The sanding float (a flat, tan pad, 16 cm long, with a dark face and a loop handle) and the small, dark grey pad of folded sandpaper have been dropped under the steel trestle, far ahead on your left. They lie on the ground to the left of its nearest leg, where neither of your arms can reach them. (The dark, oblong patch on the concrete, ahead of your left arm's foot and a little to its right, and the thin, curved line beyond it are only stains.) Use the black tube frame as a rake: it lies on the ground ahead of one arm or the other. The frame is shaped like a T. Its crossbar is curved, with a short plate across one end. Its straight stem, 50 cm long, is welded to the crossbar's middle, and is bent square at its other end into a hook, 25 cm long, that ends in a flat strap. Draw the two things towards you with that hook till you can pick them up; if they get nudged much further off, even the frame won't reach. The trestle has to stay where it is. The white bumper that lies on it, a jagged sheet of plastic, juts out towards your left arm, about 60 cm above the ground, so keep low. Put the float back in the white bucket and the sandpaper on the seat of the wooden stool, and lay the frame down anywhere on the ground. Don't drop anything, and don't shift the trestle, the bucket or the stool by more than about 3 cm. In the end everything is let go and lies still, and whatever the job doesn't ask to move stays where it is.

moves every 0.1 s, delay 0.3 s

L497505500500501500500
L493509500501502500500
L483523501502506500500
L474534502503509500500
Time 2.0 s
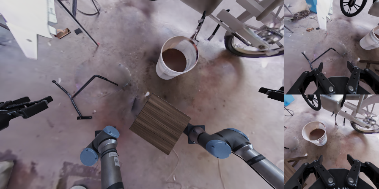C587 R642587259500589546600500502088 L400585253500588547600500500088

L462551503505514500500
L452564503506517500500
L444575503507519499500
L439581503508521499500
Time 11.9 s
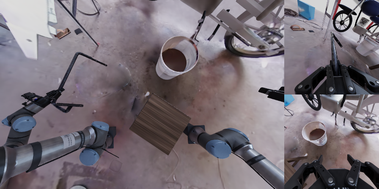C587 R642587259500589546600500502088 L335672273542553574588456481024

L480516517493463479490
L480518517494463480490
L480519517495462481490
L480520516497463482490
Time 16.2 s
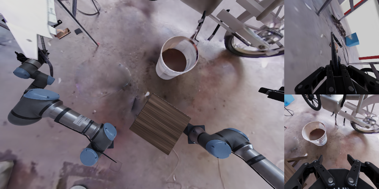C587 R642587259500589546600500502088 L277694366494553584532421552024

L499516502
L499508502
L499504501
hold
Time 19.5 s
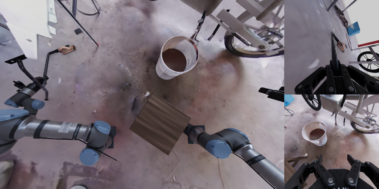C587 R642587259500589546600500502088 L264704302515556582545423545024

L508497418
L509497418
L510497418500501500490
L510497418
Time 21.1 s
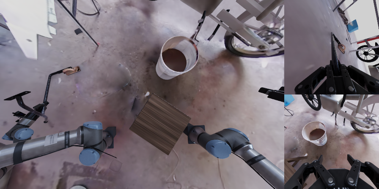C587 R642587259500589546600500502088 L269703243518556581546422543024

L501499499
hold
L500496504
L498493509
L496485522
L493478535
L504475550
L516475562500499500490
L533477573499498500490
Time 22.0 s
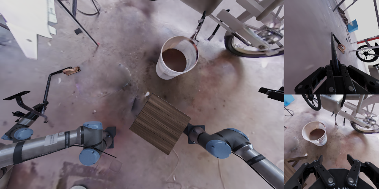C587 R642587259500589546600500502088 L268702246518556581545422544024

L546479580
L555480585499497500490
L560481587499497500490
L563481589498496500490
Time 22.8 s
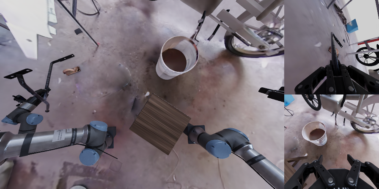C587 R642587259500589546600500502088 L287692281515558580544423547024

L564482588499497500490
L561483588499497500490
L557484588499497500490
L547487589499497500490
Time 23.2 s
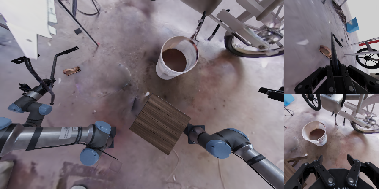C587 R642587259500589546600500502088 L302688303513560579543425550024

L538489589499497500490
L524492589
L513494589
L499496590
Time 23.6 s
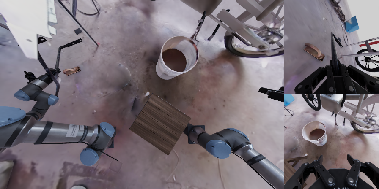C587 R642587259500589546600500502088 L315685324511560579542425552024

L488499590
L478501590
L471502589
L468504585499499500490
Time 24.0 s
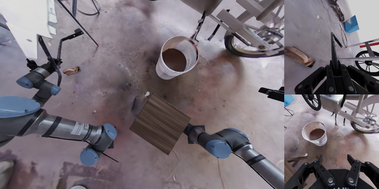C587 R642587259500589546600500502088 L317683345510561579541425552024

L468505581
L473514567497500499490
L478522554495500499490
L485527537495500498490
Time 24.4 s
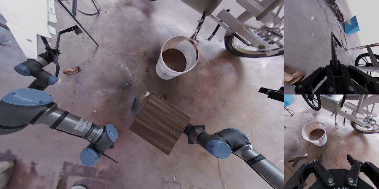C587 R642587259500589546600500502088 L310684366509561579541426553024

L490529523495500499490
L495526513497500499490
L497522507
L499515504
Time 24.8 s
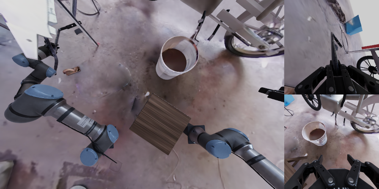C587 R642587259500589546600500502088 L305689378510564576540427556024

L500510502
L500507501
L500504500
L500503500
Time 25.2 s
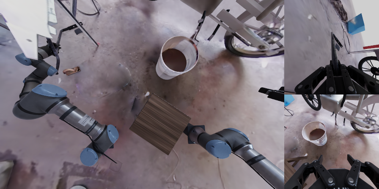C587 R642587259500589546600500502088 L305693380510565576540428556024

L501502500
L501502500
hold
L501502494
L501502488500502500490
L502502477
L501498467500504500490
L503496458500504500490
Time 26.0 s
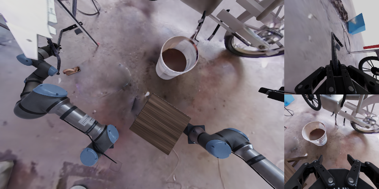C587 R642587259500589546600500502088 L305695379511565575540428557024

L505496451500505500490
L508496444500504500490
L511496440501504500490
L513496435501503500490
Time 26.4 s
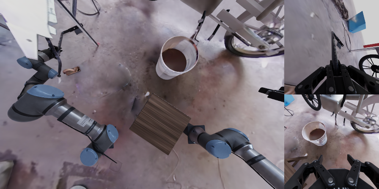C587 R642587259500589546600500502088 L306696371513565575541428556024

L515496433
L517496430501503501490
L518496429
L519496428
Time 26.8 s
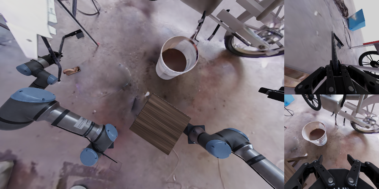C587 R642587259500589546600500502088 L308696357515565574543428555024

L519496428500502500490
L521497429
L522497429
L525497431
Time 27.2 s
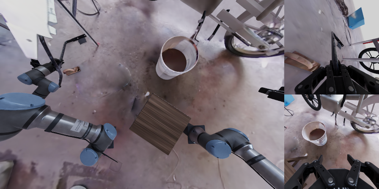C587 R642587259500589546600500502088 L312695340516565574544428554024

L528497432
L532498433
L534498435
L538498437501499500490
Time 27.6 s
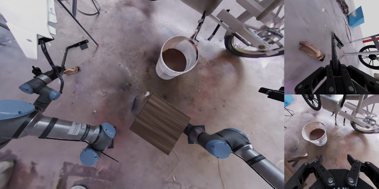C587 R642587259500589546600500502088 L317695323517566574544428554024

L541498438
L542498441501498500490
L543498443501497500490
L538498449
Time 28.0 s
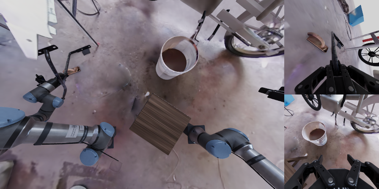C587 R642587259500589546600500502088 L326695307517565574544428554024

L534498455
L526498466
L520498475
L513498484
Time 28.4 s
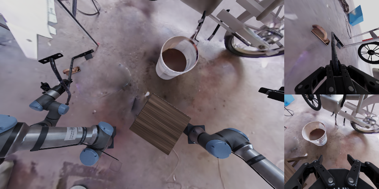C587 R642587259500589546600500502088 L335695293516565574543428554024

L508498491
L504498495
L502498498
L501498499
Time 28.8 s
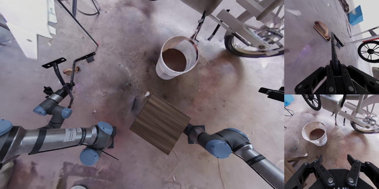C587 R642587259500589546600500502088 L339695288515565574543428554024

hold
hold
L499494504
L497490508
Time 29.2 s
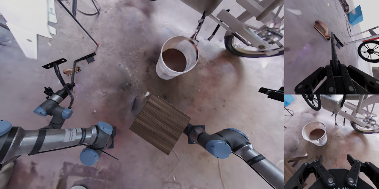C587 R642587259500589546600500502088 L340695287515565574543428554024

L494479517
L492469526500500501490
L507463523503502505490
L522460518506505509490
L548462511509509516490
L569465505512512521490
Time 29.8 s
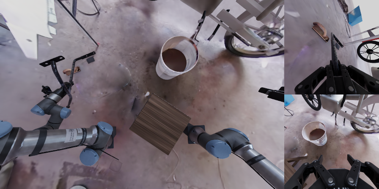C587 R642587259500589546600500502088 L339690291515565575543428554024

L585472510511515526490
L595478516510516529490
L599485526508516532490
L601491533506516533490
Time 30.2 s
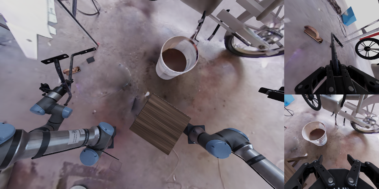C587 R642587259500589546600500502088 L350681294512561579557431545024

L602495539505515534490
L602498542504515534490
L602499544504515534490
L602500545504515534490
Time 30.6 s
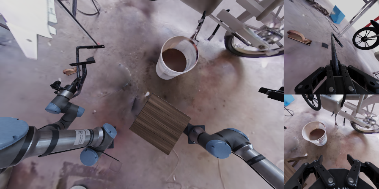C587 R642587259500589546600500502088 L374678300507558581579447531024

L600500546504514534490
L599500545504514534490
L592500542503513532490
L586500539503512529490
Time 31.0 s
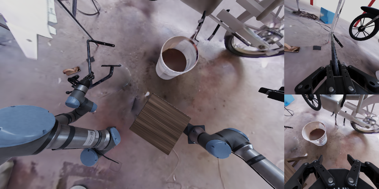C587 R642587259500589546600500502088 L399678311501557582594471519024

L572506531502510524490
L560511524502508520490
L541526509500505514490
L526539497499503509490
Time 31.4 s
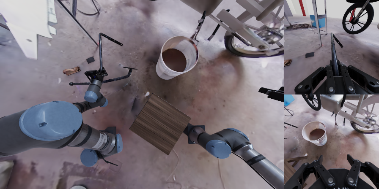C587 R642587259500589546600500502088 L420678320496554584600496507024

L514552486498500505490
L507562478497499502490
L504568474496498501490
L502572472496498500490
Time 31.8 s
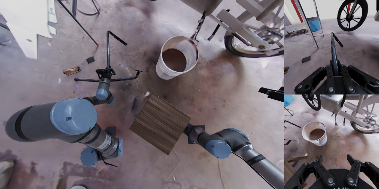C587 R642587259500589546600500502088 L430684322494553584600507503024

L501574474495498500490
L501574476495498500490
L500569480496498500490
L500563483497498499490
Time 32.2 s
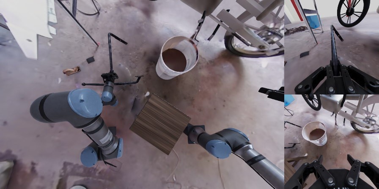C587 R642587259500589546600500502088 L431700316493556583600507504024

L500552487497498499490
L500543490
L500532492
L500525494
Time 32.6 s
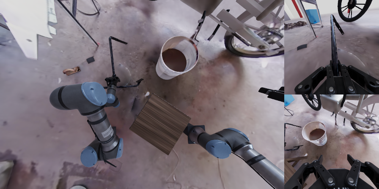C587 R642587259500589546600500502088 L431716312492559581600507505024

L500517496
L500511498
L500506499499500500529
L500503499500500500529
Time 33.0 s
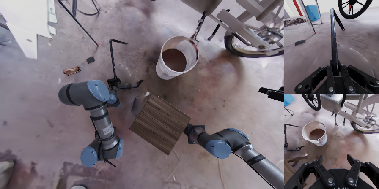C587 R642587259500589546600500502088 L431723310491560580600507506024

L500502499500500500529
L500502499500500500529
L499503499499500500525
L499503499499499500507
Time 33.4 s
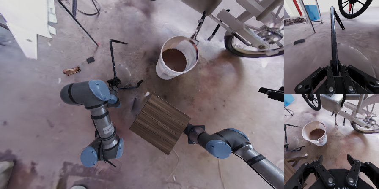C587 R642587259500589546600500502088 L431724310491560580600507506028

L499503499
L499503499
L499503499
L500502499
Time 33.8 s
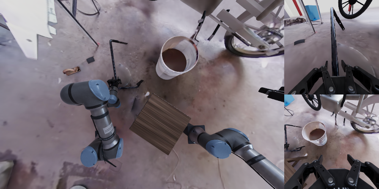C587 R642587259500589546600500502088 L431724310492559580600507506053

L500502499
L500502499
L500502499
L500502499
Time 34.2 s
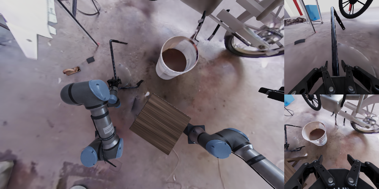C587 R642587259500589546600500502088 L431725310491560580600507506053

L500502499
hold
hold
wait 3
L500493499
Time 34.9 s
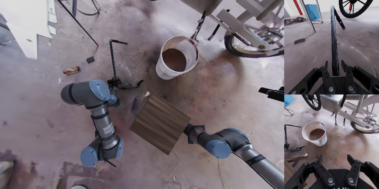C587 R642587259500589546600500502088 L431725310491560579600507506053

L500487498
L500469494
L500452490
L491439489499503501509
L482432488498505501509
L460442494496511503509
L440454500493515504509
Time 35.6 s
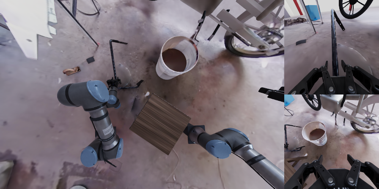C587 R642587259500589546600500502088 L431718308491560579600507506053

L420470506491520505500
L406481510490524505500
L397488513489526505500
L392491514489527505500
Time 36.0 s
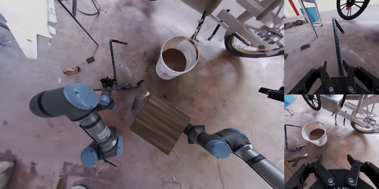C587 R642587259500589546600500502088 L421705307497564577599509497062

L389492515489527505500
L387492515488528505500
L387492515488528505500
L387492515488528506500
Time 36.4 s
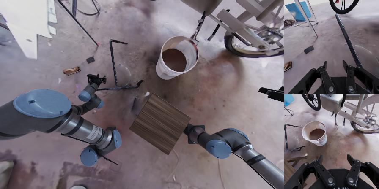C587 R642587259500589546600500502088 L396703311509572569596512474062

L387492515488528506500
L387492515488528506500
L387492515488528506500
L387493515488528505500
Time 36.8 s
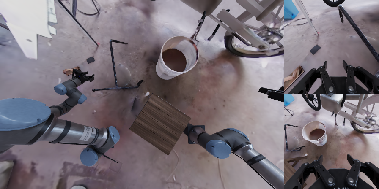C587 R642587259500589546600500502088 L369703316521579557586513451062

L387495514488528505500
L387495514488528505500
L389495514488528506500
L390495514487528506500
